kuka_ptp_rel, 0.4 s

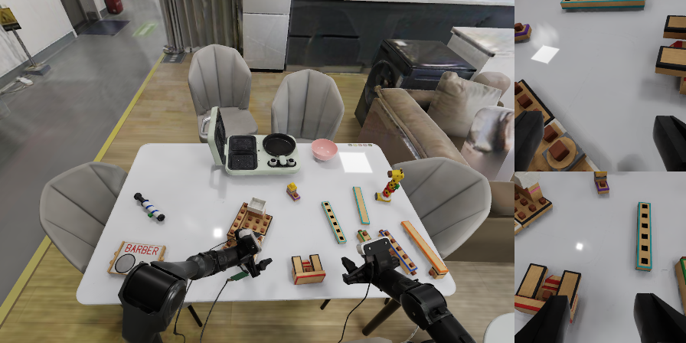R joints 15 42 -32 0 34 0, 227 -222 202, 73 21 -66, 28 -96 2, 43. L joints -26 101 -38 54 -38 -15, 321 33 81, 45 -73 -51, -89 -40 -21, 75. Camera -74 79 875, 69 -4 -73, -3 -100 2

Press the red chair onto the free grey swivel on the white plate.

R: PTP_REL {A1 -0.04, A2 0.43, A3 -0.13, A4 0.60, A5 -0.01, A6 -0.34}
R: GRIP(43.7)
L: PTP_REL {A1 -1.20, A2 7.22, A3 -0.46, A4 6.28, A5 -8.75, A6 -1.48}
L: GRIP(75.4)
